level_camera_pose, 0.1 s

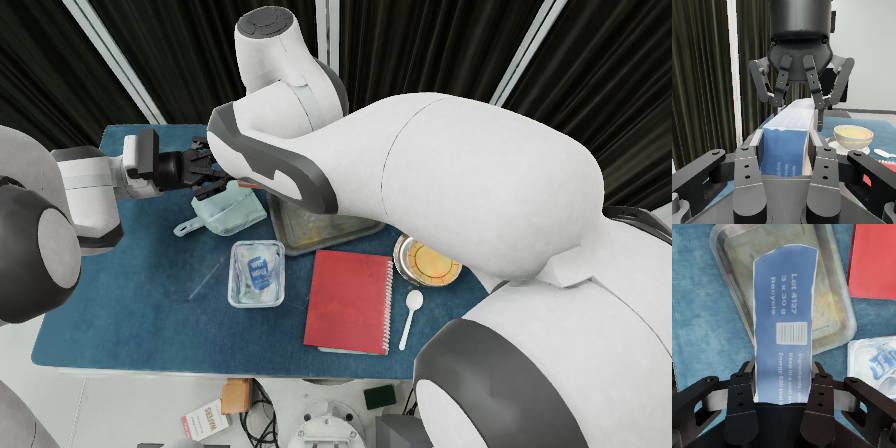R -87 663 396, -2 100 -1, -6 -1 -100, 39. L -184 656 398, 99 0 16, 16 0 -99, 39. Camera 843, 1 93 38, 100 -1 0
R478666349498600499494499400039 L454664349599500516516500401039

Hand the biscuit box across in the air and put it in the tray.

R478666349498600499493499400000 L454664349599500517517500401079
